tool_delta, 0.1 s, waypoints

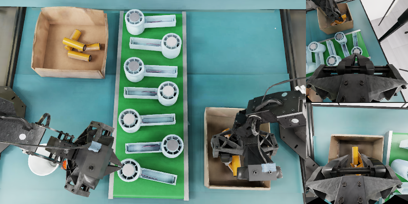R 219 737 46, 3 90 -43, -100 2 -3, 40. L -91 639 29, 62 76 -21, -32 0 -95, 0. Camera 781, -1 96 27, 100 1 0

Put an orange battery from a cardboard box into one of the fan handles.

R500499501501500500460 L500500500500499500500
